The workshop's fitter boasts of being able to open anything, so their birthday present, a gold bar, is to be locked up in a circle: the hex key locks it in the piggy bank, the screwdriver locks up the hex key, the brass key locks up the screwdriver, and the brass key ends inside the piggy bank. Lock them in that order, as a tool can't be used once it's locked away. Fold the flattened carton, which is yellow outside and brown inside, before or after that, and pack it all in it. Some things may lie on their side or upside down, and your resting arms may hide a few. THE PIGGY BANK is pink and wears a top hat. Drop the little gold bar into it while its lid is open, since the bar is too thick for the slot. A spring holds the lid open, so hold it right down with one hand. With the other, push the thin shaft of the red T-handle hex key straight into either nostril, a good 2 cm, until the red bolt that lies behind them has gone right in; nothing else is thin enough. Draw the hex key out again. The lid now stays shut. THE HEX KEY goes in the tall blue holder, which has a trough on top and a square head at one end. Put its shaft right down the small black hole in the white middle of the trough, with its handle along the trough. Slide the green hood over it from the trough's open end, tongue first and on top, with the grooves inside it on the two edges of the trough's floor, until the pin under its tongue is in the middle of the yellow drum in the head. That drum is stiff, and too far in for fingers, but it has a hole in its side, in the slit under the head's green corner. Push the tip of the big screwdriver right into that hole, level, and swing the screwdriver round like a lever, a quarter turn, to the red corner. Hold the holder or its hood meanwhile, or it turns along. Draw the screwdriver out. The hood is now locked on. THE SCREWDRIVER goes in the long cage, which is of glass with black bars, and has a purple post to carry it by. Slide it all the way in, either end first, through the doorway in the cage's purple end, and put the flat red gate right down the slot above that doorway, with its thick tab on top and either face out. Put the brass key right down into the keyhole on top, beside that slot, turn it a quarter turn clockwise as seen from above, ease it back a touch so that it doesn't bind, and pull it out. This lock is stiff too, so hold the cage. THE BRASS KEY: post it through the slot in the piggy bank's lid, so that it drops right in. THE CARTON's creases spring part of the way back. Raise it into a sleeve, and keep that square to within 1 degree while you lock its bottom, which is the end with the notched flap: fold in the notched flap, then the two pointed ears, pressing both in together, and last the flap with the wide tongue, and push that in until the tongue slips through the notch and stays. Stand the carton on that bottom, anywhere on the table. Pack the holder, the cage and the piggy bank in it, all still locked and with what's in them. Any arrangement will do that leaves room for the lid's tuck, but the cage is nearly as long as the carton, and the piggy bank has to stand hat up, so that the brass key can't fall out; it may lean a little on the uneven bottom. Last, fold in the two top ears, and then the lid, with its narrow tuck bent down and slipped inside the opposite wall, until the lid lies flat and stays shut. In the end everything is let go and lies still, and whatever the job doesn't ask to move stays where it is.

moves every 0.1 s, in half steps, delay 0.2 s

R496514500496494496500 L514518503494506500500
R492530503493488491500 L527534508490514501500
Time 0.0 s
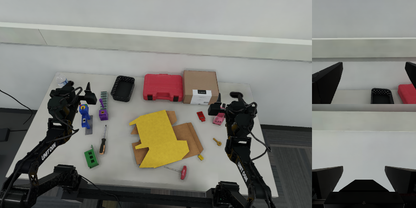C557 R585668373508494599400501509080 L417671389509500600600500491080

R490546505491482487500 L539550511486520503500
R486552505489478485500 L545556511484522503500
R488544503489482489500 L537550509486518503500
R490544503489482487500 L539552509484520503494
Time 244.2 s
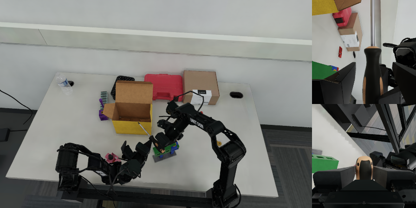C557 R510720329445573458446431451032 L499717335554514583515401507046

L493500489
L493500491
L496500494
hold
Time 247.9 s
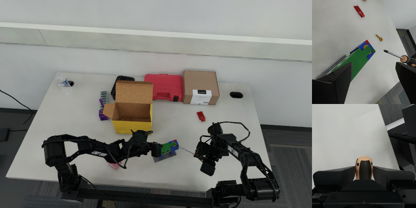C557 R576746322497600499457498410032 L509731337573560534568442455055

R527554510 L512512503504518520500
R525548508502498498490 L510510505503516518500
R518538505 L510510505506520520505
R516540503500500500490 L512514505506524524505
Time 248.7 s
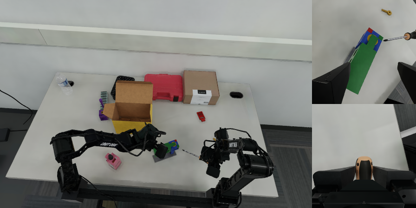C557 R582758323499600500459500409032 L513736339559579518565466432061

L515516507506528528500
L513514507506528528500
L515514507508526527500
L512516505508526527500
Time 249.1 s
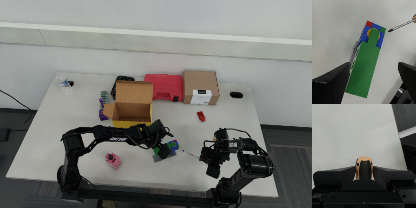C557 R582758323499600500459500409032 L515739340548587511557479421061

L508510505505516518500
L506506504503514514500
L506508504503514514500
L508508505503516516500
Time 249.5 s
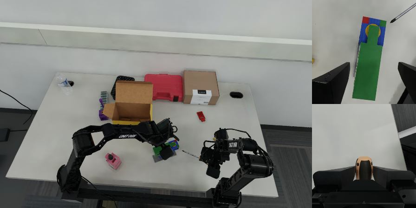C557 R582758323499600500459499409032 L517741341537593508548489413061

L506508504503510512500
L506506504503510510500
L506506504503514512500
L504506504503512510500
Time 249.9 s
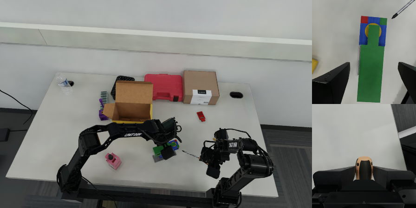C557 R582758323499600500459499409032 L518742342529595507541494409061

L504504502500506506500
L502502502500502504500
hold
hold
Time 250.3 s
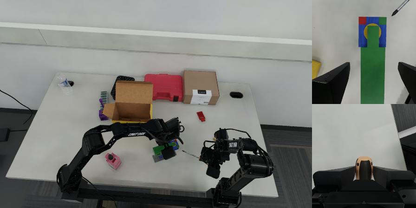C557 R582758323499600500459500409032 L518743342524597506535497406061

hold
hold
R498500502 L506510500
R496500502 L506522502
R494498504 L508528501
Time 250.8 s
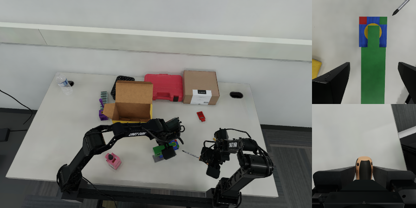C557 R582758323499600500459499409032 L518744342524597507535498406061

R494498504502502502490 L506526502
R496498504 L506522502
R496500502 L504514500
L504512500
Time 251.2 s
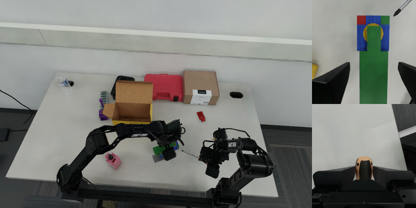C557 R581758324498600501459500409032 L520749343524597506535498406061

R498498502 L502512502
R498498504 L502510502
R498498504 L502510502
R498498502 L504508502
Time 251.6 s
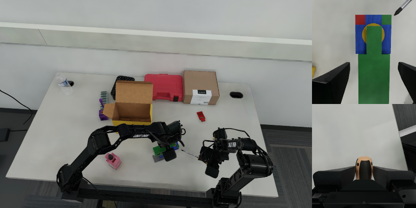C557 R581758324498600501459500409032 L520751343524597506535498406061

L502506500
R498500502 L502504502
L500504500500502500460
L500502500500502500460
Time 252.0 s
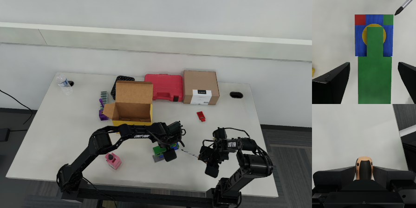C557 R581758324498600501459500409032 L521753343524597506535498406061

L500502500500500500460
L498502502500500500463
L500500502500500500463
L498502500500500500462
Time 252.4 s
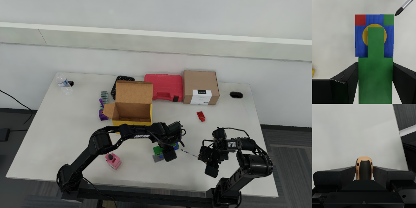C557 R580758324498600501459500409032 L521753343524597506534498406038

hold
hold
hold
hold
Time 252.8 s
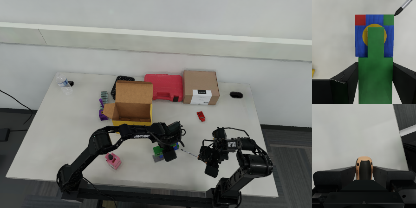C557 R580758324498600501459500409032 L521753343524597507534498406038

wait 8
R498500500
R494500500
R490498505
R489500507
R487500507
R486500505
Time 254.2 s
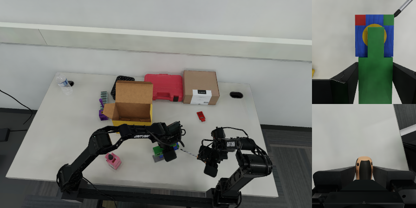C557 R578758325498600501458500409032 L521753343524597507534498406038

R487498507
R487498507
R487500507
R487500509
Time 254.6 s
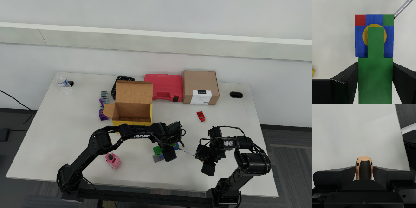C557 R576758326498600501458500409032 L521753343524597507534498406038

R487498509
R487500507
R486500505
R487500507
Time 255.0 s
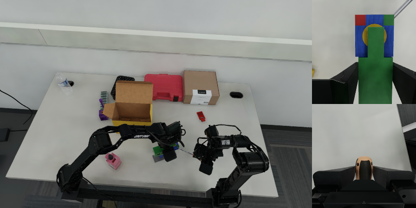C557 R573758327498600501458500409032 L521753343524597507534498406038

R487500509
R487498507
R491498507502498500490
R491500511
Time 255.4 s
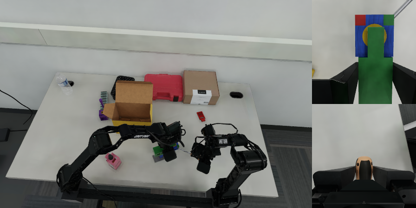C557 R571758329498600501458500409032 L521753343524597507534498406038

R497500516500492500490
R502498522500488500490
R508498531502480500490
R511500535502476498490
